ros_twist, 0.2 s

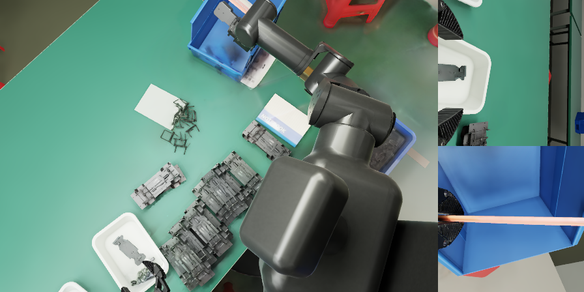R 304 -683 181, 1 -76 -65, -36 -61 71, 7. L 349 315 188, 85 -25 -47, -28 -96 0, 90. Camera 172 34 1224, 8 -19 -98, -93 -37 0

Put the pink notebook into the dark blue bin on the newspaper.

right_twist: {linear: {x: -0.001, y: 0.018, z: -0.129}, angular: {x: 0.37, y: 0.42, z: 0.12}}
right_gripper: {position: 0.000}
left_twist: {linear: {x: 0.000, y: 0.000, z: 0.000}, angular: {x: 0.00, y: 0.00, z: 0.00}}
left_gripper: {position: 0.090}
